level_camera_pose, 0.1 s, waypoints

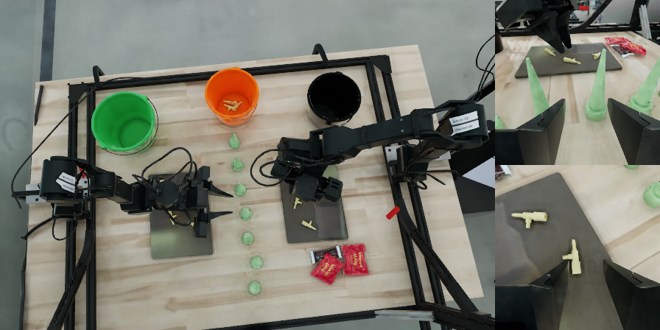R 126 984 179, -25 88 -41, -92 -8 39, 32. L -63 972 146, 95 31 -2, -3 0 -100, 39. Camera 1035, -1 97 25, 100 1 0
R532746295475588459408492539032 L484743287595531498497500400039

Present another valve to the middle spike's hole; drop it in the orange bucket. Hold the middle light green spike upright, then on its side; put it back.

R532746295477588458408494538030 L484744286595531497497500400040
